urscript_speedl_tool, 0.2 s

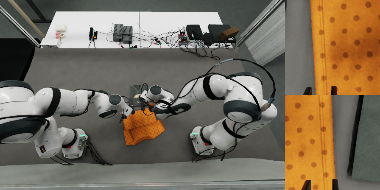R 76 988 304, -5 100 -1, -23 0 97, 28. L -134 988 249, 5 100 1, 23 -1 -97, 26. Camera 1060, 2 92 39, 100 -2 0

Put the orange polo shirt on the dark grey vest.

speedl(in_tool([-0.015, 0.027, 0.111, 0.03, 0.00, -0.06]), a=5) # right
rq_move(178) # right
speedl(in_tool([-0.016, -0.030, 0.109, 0.01, 0.00, -0.06]), a=5) # left
rq_move(177) # left
